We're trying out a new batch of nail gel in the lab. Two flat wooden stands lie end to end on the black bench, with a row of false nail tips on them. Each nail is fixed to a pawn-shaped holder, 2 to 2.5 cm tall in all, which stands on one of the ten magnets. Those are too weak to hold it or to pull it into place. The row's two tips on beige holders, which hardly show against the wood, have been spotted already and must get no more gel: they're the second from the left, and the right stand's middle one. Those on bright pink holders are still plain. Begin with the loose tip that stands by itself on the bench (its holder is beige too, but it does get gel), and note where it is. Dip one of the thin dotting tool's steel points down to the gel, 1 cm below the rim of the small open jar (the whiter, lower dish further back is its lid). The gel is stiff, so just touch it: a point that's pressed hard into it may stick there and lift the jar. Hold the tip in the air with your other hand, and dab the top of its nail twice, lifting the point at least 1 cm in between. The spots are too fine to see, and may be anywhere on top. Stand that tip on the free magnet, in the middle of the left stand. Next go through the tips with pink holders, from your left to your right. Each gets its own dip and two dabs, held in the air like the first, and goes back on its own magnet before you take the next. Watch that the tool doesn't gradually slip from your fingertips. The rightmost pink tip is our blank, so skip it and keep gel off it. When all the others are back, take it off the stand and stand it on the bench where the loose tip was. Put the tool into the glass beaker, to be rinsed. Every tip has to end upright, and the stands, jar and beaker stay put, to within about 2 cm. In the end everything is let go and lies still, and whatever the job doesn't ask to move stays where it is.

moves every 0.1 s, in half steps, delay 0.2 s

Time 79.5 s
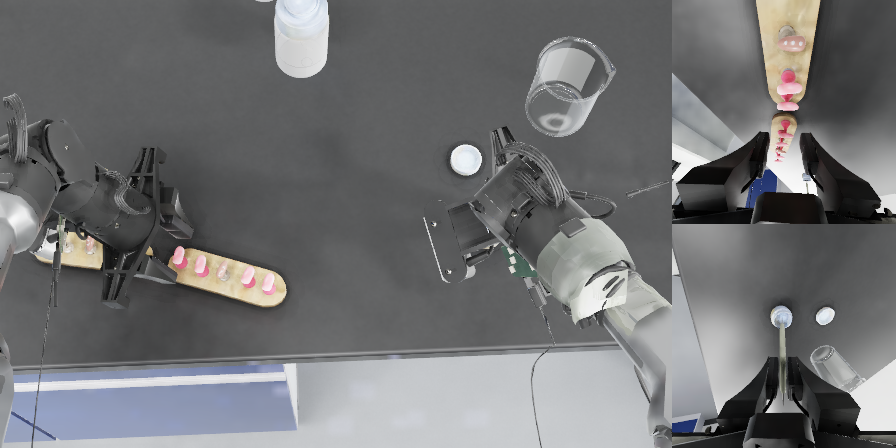C570 R549740341522592532466476591007 L461750335540591493519499598034

R498506498 L498514504501500512500
R498506498 L498514506504500510500
R498488498 L496510504502500508500
R498472498 L494506504502500506500
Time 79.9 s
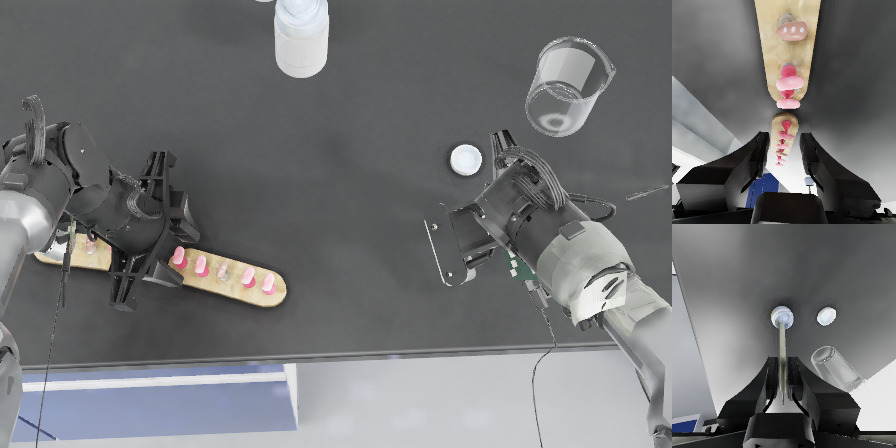C570 R549741341522592533465476591007 L462752335538592493520500598034

R496448498 L492504504
R492424500498500504495 L492504504
R460424494495504514495 L492504504
R432434489493510524495 L494502504
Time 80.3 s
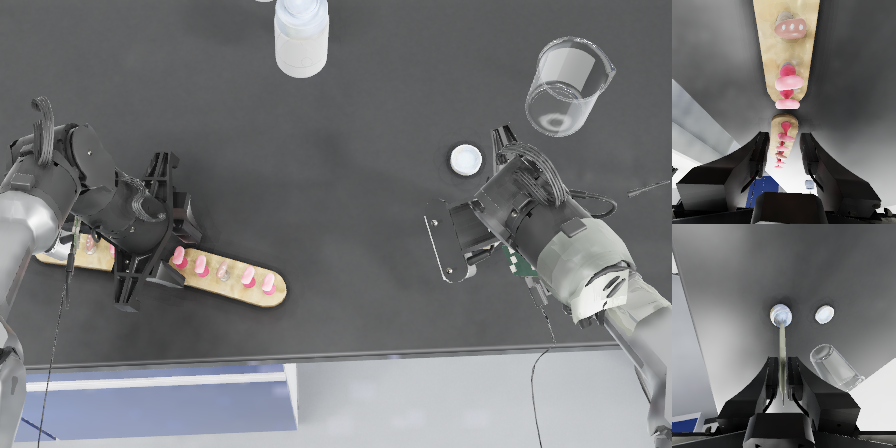C570 R549739342522592533466476591007 L462752335536593493520500598034

R397446479492514536495 L494502504
R369454472492516544495 L496502504
R353464468490518550495 L498500502502500500476
R347466467490520552495 L500500502502500500476
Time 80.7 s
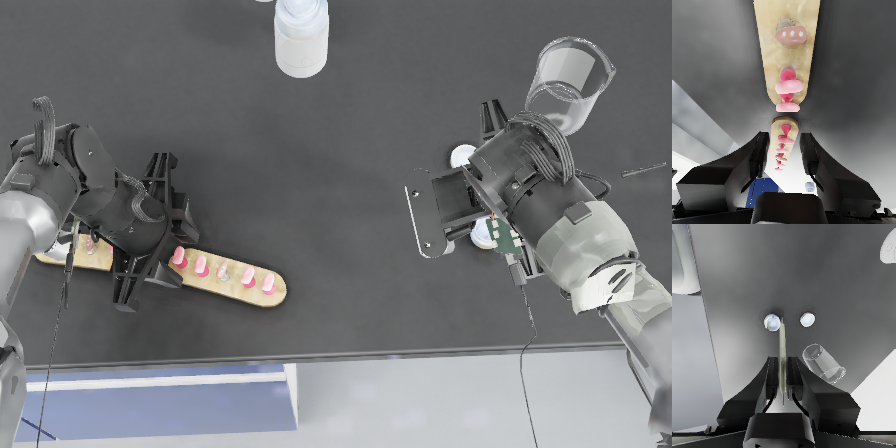C570 R540728341513595529474475593007 L462753335535594493520500598034

R343472469488520552495 L500498502500500500487
R339474469488518550495 L500498500500500500493
R333476469486516547495 L500488500500500500493
R331478469486516545495 L500478500500500500492
